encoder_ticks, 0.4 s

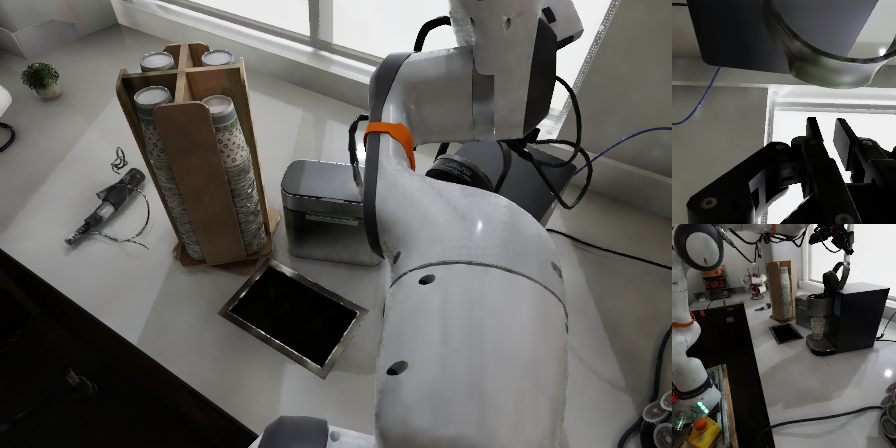R joints -25 20 35 -70 -28 128 23, 802 0 482, 66 -13 -74, 17 99 -2, 17. Camera 139 -6 866, 61 27 -75, 41 -91 0
1766,2278,2450,1246,1732,3503,2305,17

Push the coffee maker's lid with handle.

1791,2370,2444,1316,1730,3480,2276,18
